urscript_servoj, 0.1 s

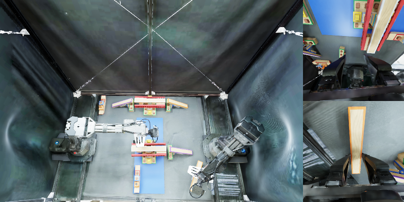R joints 45 -9 50 0 49 -21, -165 -307 48, 1 -1 -100, 38 92 0, 31. L joints 3 17 -8 5 93 -4, 40 87 166, 8 21 -97, -99 -8 -10, 53. Camera -248 -11 1233, 45 0 -89, 1 -100 1
servoj([0.7917, -0.1620, 0.8758, -0.0012, 0.8478, -0.3664]) # right
rq_move(137) # right
servoj([0.0474, 0.3010, -0.1415, 0.0903, 1.6231, -0.0682]) # left
rq_move(56) # left

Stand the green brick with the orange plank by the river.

rq_move(255) # right
servoj([0.1264, 0.3995, -0.2137, 0.1646, 1.8354, 0.1400]) # left
rq_move(50) # left
